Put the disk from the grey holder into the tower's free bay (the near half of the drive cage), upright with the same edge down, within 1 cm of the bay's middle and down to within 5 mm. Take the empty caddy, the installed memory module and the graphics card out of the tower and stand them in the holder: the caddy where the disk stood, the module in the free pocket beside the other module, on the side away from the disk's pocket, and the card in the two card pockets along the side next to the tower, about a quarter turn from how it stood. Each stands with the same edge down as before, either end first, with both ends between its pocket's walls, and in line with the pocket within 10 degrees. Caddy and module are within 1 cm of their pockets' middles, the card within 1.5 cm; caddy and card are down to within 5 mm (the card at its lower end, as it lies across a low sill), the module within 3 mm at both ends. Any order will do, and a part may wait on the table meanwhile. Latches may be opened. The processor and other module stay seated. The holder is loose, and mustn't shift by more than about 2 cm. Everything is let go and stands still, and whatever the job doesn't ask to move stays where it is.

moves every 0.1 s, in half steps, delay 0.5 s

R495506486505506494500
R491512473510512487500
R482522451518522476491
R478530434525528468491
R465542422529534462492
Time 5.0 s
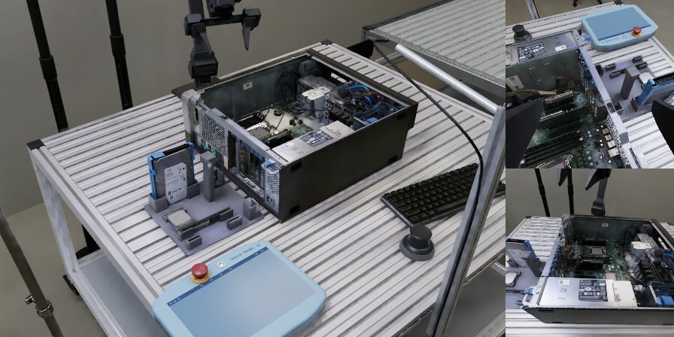C537 R487641553523563425404501471087

R455548417532538459500
R447552418532540459490
R443554423530540458500
R437560428528542458490
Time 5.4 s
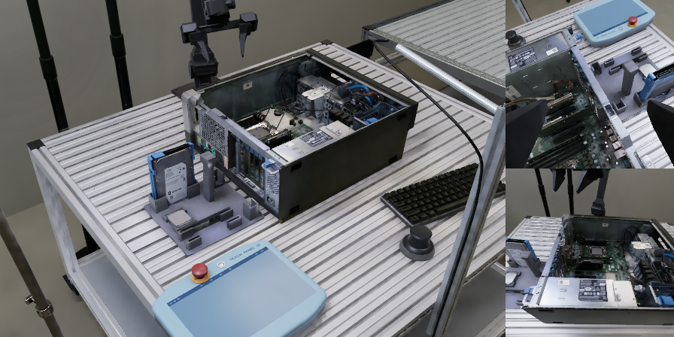C537 R484645544522568430402517486075

R432562432528542458500
R430562440526542460490
R429562448525540461500
R440552461520532468493
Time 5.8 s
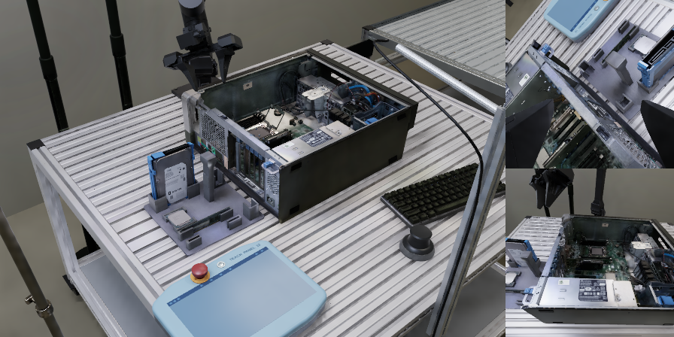C537 R473656528524576439412543520060

R448544469517528475500
R462530481511518483500
R473520486507514488500
R488508493503506492500
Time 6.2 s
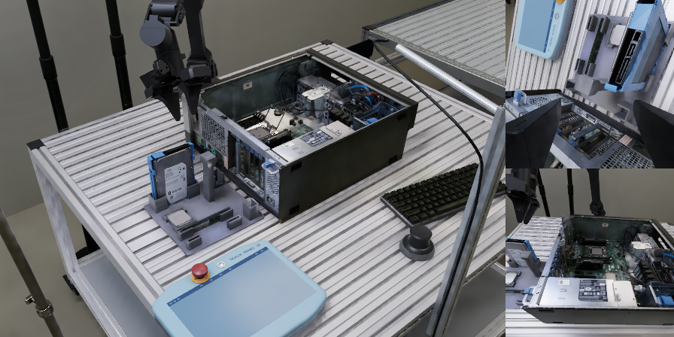C537 R459669515528579446437558552049

R497504498
hold
hold
hold
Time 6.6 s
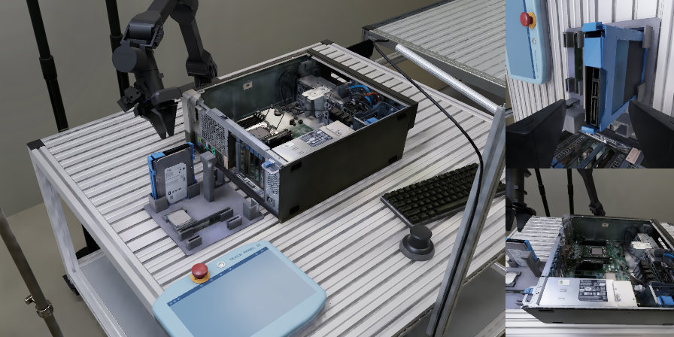C537 R451676511531580449454560566050

hold
R506512489499498502500
R512526479499496502500
R514532475
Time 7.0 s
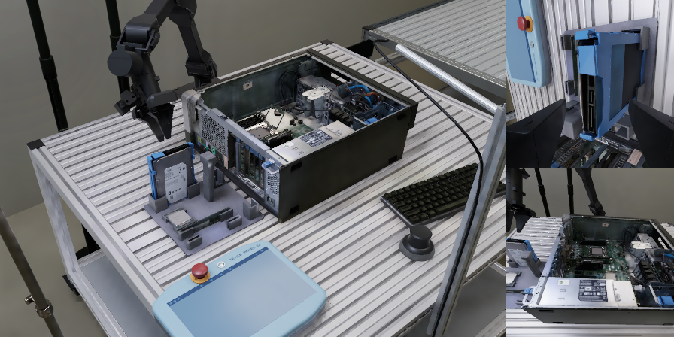C537 R450677511532580449456560567050

R512530479499496502500
R509522482
R508522486
R503512492
R501504498
hold
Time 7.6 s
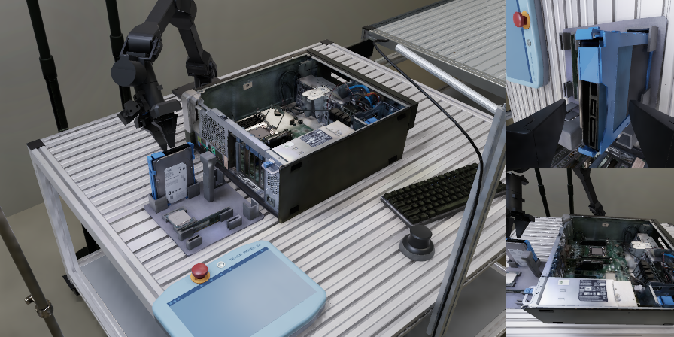C537 R453682507533580450454560565050

hold
hold
hold
hold
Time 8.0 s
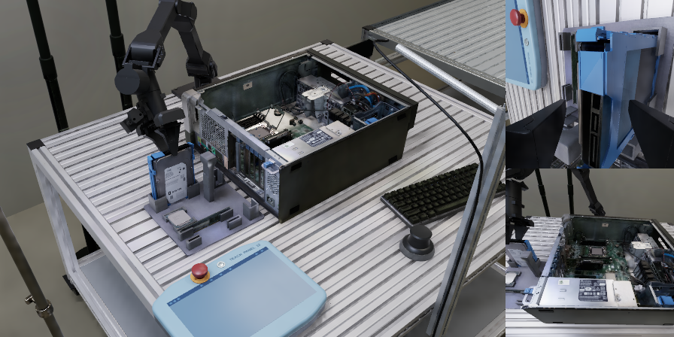C537 R454685505533580450453560564050

hold
R497500500501500498493
R500500500501500498493
R500500500500500500486
R500502500500500500486
R499502502500500500486
R500500500500500500486
R500500500500500500493
R500502500500500500486
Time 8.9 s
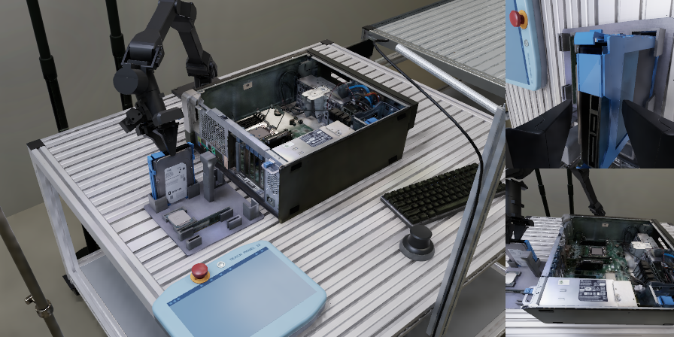C537 R454685505533580450453560565036

R500500500500500500493
R500500500500500500493
R500500500500498500493
hold
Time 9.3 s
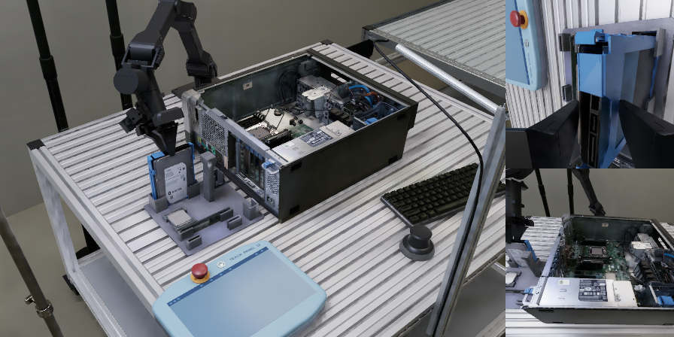C537 R454685505533580450453560565028

hold
hold
hold
hold
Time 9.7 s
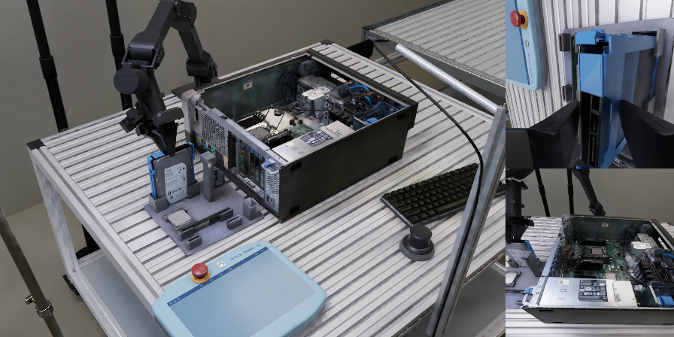C537 R454685505533580450453560565028

hold
R500496500
R500494500
R501492498
R502492501
R500484500
R500474500
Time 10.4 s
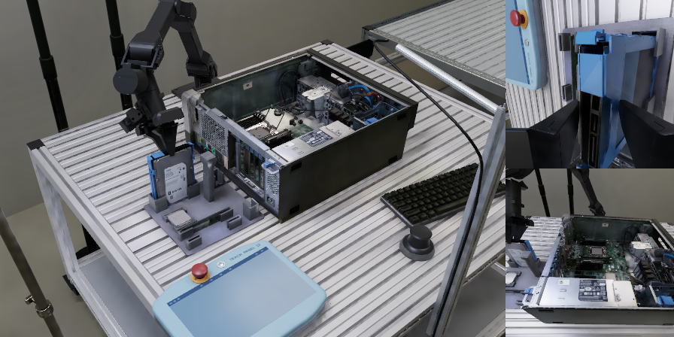C537 R454685505533580450453560565028

R499468502
R499464502
R500476500
R501484498
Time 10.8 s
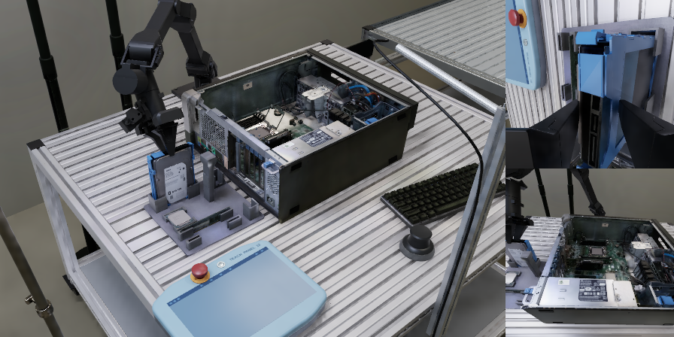C537 R453684505533581451453559565027

R501492498
R500492500
R503492500
R501492498
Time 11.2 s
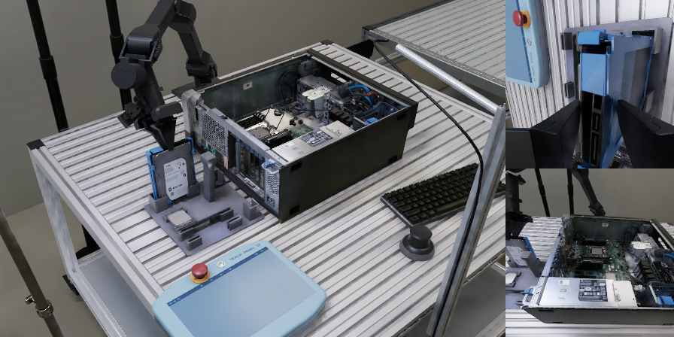C537 R453680506533581451453559566026

R500492500
R501494498
hold
hold
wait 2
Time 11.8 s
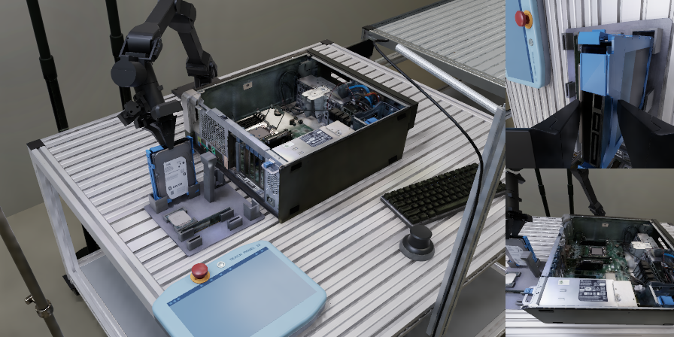C537 R453680506533581451453559565026

R503478500500500503490
R504462501501498506490
R508430506497498508490
R507412513495498509490
R509390525485498506490
R511376534475498503490
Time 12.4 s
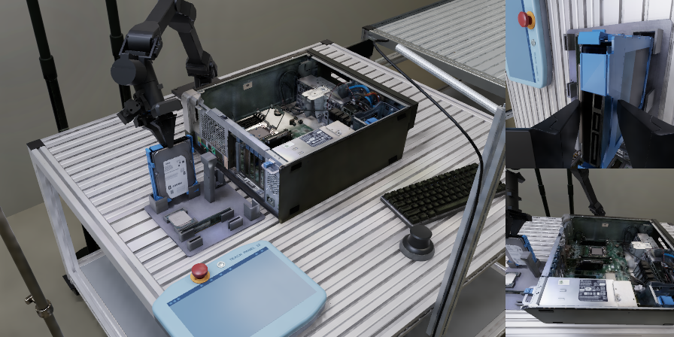C537 R453678505533581451453559565026

R543392539480500497490
R573408539486504495490
R606440537500510490490
R620462535509512489490
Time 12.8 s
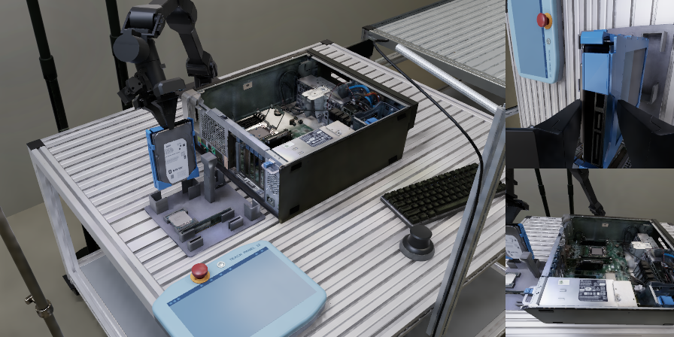C537 R455661508530580448448559562024

R624476536509512489490
R627480535506510489490
R627484533503506492490
R626488530501502493490
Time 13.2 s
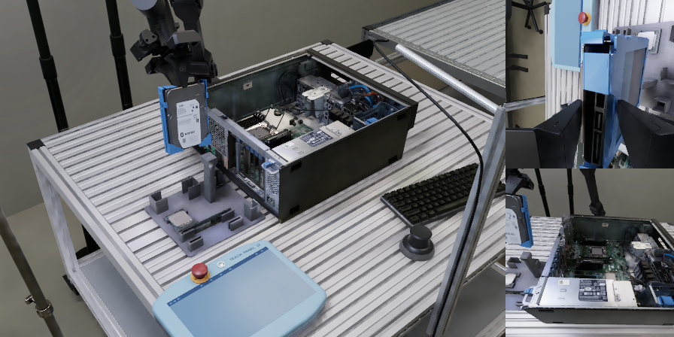C537 R469641515531573439452568556024

R629494527496498495490
R628500524495496496490
R626500530495494496490
R626502537494494495490
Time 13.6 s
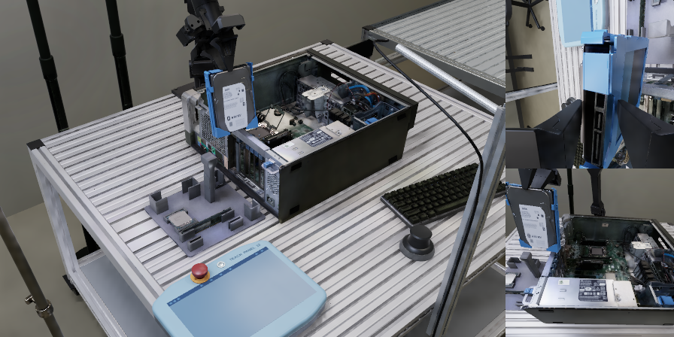C537 R495637521531574440460568562024

R624500546493494492490
R620500551493494492490
R616498560493494492490
R612500564493494492490
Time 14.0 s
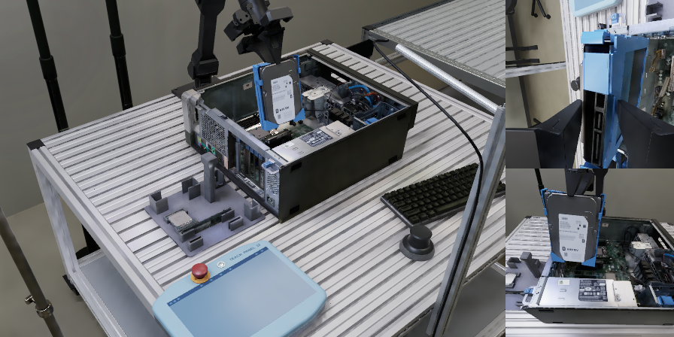C537 R521637527536571439460570559024

R607504568496496492490
R600508570496496495490
R582516561498500499490
R563520549
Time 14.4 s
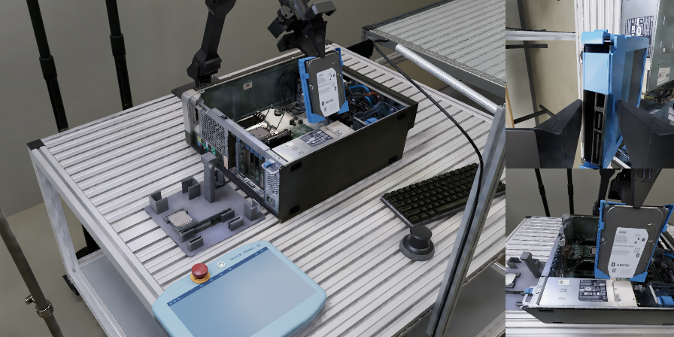C537 R546637538542566438460575553024

R539518531499506502490
R528514522
R514504511
hold
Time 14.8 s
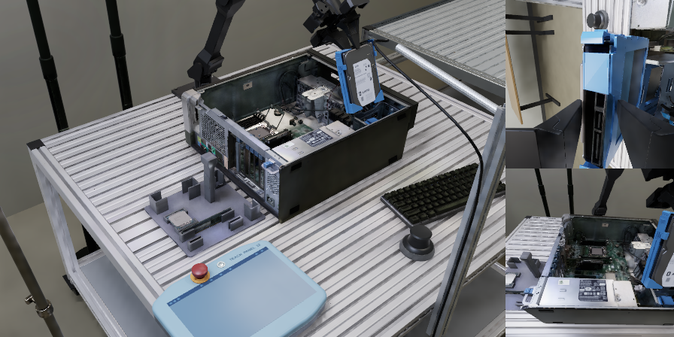C537 R567639552547563438461578549024

hold
hold
hold
hold
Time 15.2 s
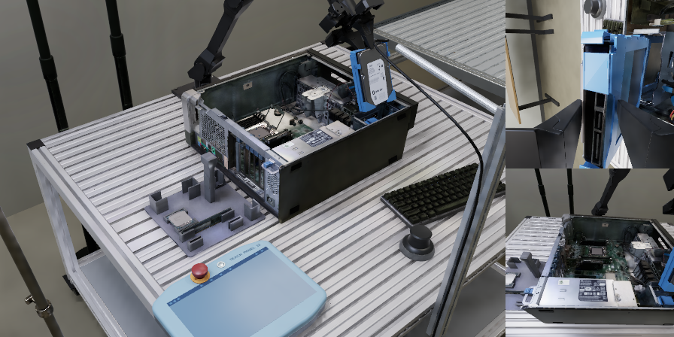C537 R574642558545563437461577550024

hold
hold
hold
hold
R498512499502500504490
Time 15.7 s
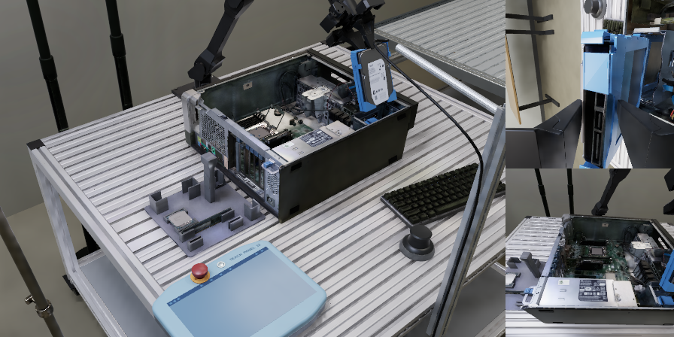C537 R573642557545563437461578550024

R497524500504502508490
R498526499504502508490
R500522497504500505490
R502518494
R505518494503500502490
R505518494
R504514495503500502490
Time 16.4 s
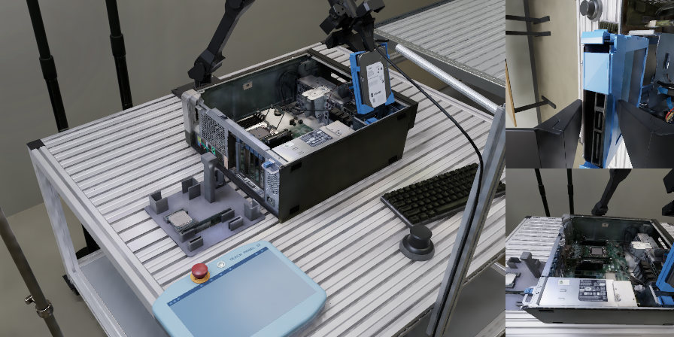C537 R573645557542566437459575551024

R502512497
hold
hold
hold
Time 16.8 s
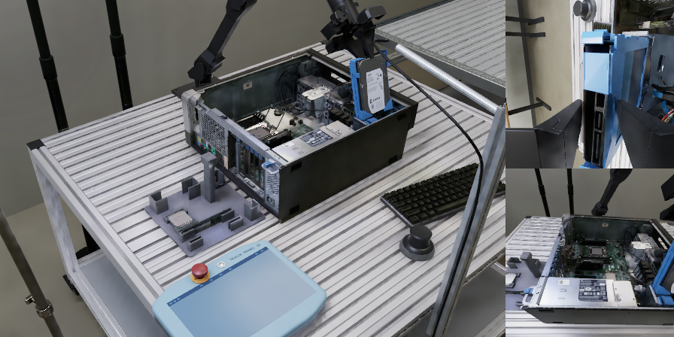C537 R573648556541567438458574553024

hold
R502514497502500501490
R505526491503500502490
R509534489506500502490
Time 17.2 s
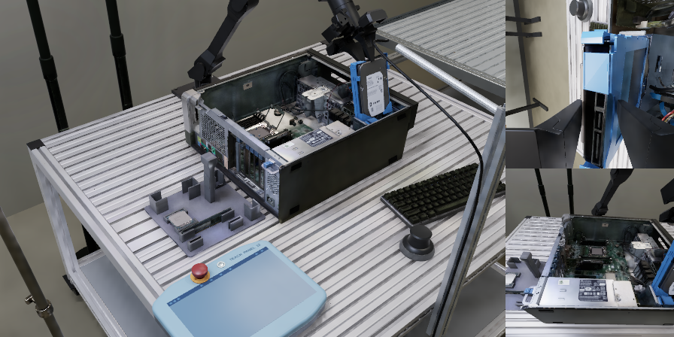C537 R574649556541568439457573553024

R509536489506500502490
R509534489505500504490
R507534488505502504490
R507534488505500504490
R509536489505500504490
R509534489505500504490
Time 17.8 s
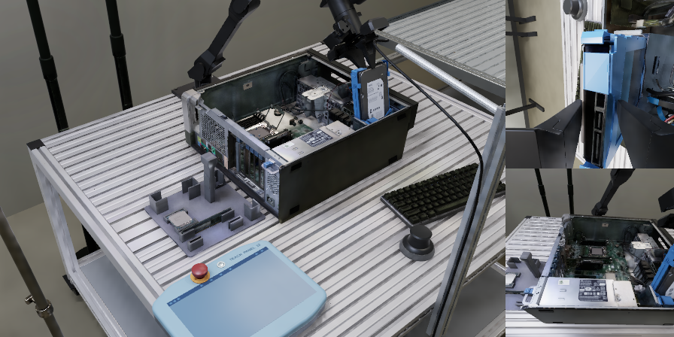C537 R575655554540571442456571555024

R509536489505500504490
R506538489505500504490
R505536491505500504490
R506530492
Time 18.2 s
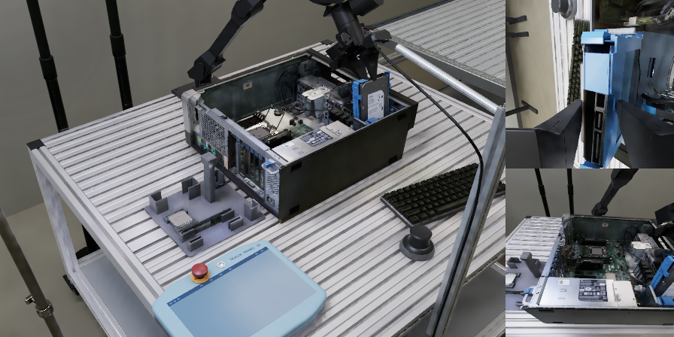C537 R576662552538574444454568558023

R505526494503500502490
R502520497
R502518497503500502490
R501518496
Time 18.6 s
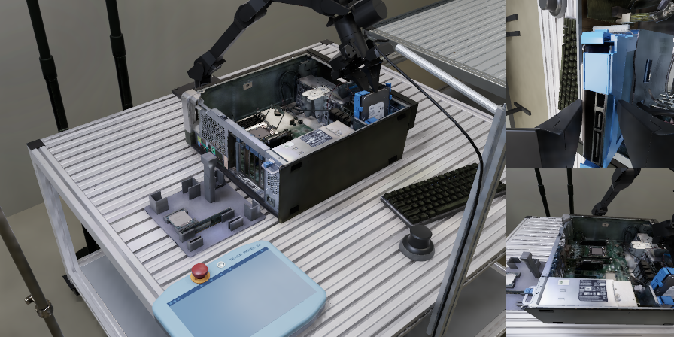C537 R578669550536576446453564560023

R502518497503500502490
R501518496
R501518498503500502490
R500510497
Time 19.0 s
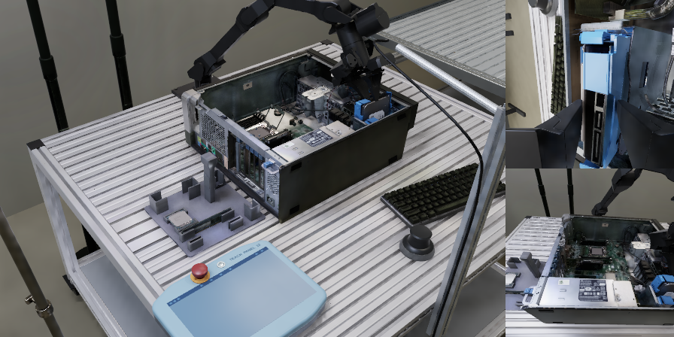C537 R579674550535578448452563561023

hold
hold
hold
hold
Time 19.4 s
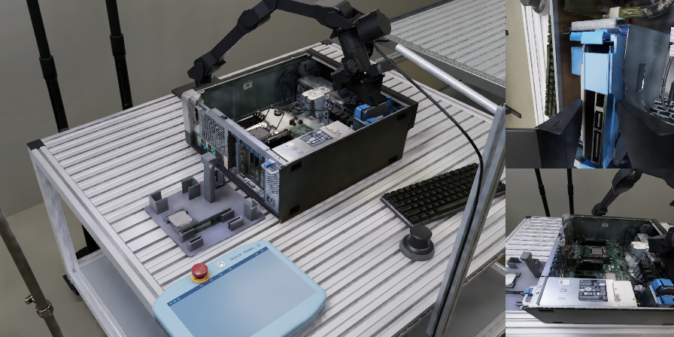C537 R579677549533579449451561562023

R504500495498500499490
R507500491495500496490
R510498490492500494490
R509498489492500494488
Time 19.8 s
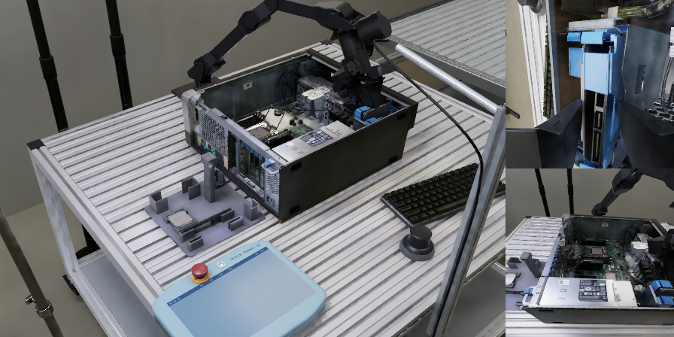C537 R579678549533580449451560563023

R508496486492500494493
R512492484491500493495
R507504491494500495500
R500500500500500500500
R500500500500500500500
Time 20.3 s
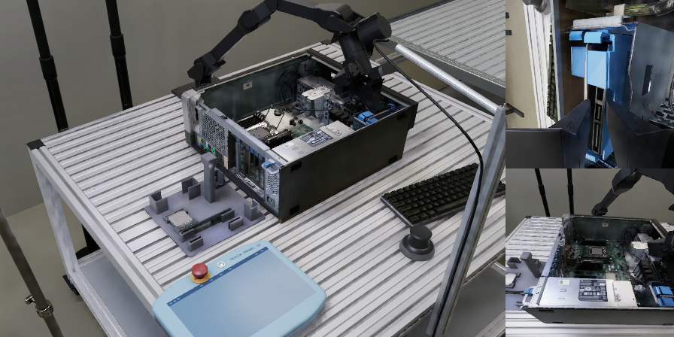C537 R580678548535577447452563560010

hold
R500512500
R499510502
R499510502
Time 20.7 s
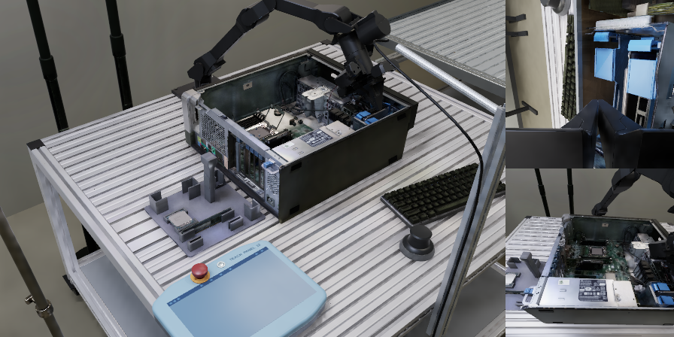C537 R582675545539572443456569557000

R500508500
R500506500
R500506500
R499506502
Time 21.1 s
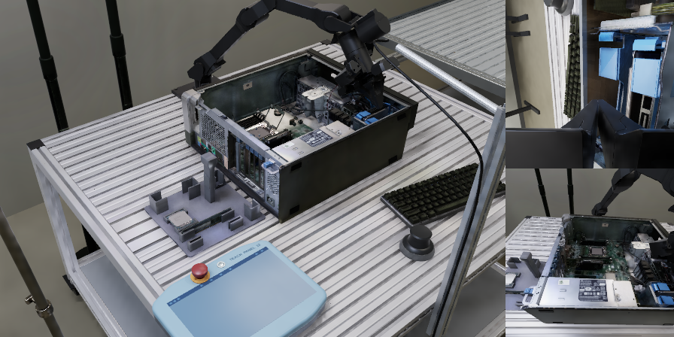C537 R582675545539571442456570557000

hold
hold
hold
R500496500
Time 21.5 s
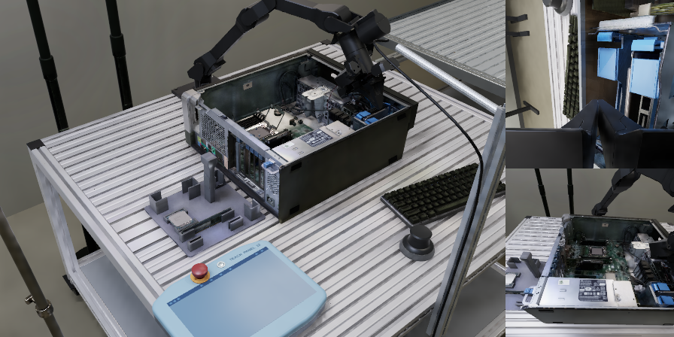C537 R582675545539572442456570557000

R495480509
R488464519
R464448523504500505506
R440446522505500509506
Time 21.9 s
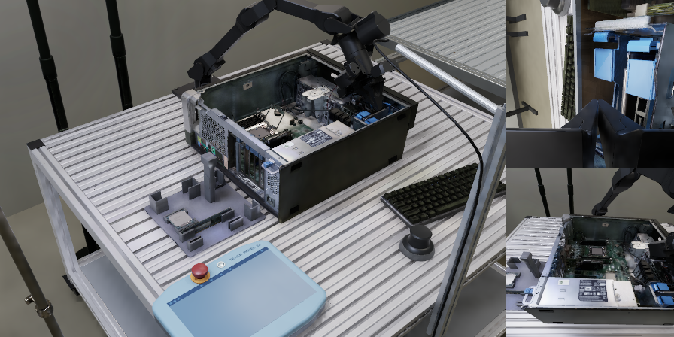C537 R582676545539572443456569557000

R404480503515500519509
R378512484522500527509
R364530486529498531511
R364526498532498527507
R365518511533500523511
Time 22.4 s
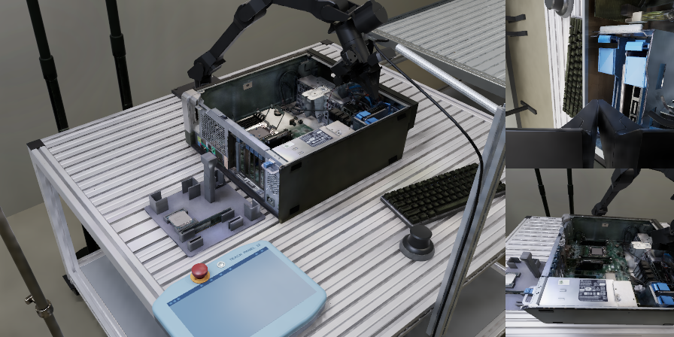C537 R575667549536574444454567558000

R363514520535500520506
R368530526536502523508
R375544530534504524500
R407580522522504530496
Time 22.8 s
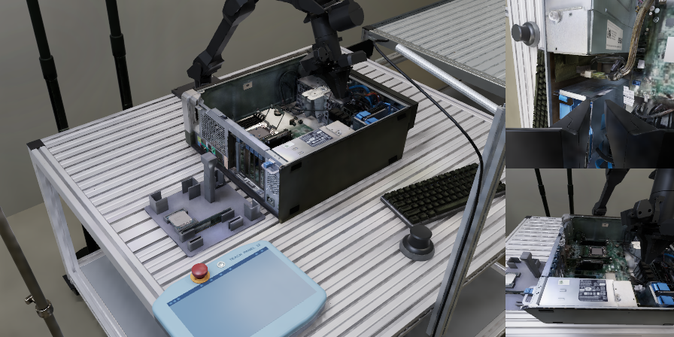C537 R550669547522589459443546568016

R434604510509504535495
R456602501500502533493
R468586503498502529500
R478560503498502519494
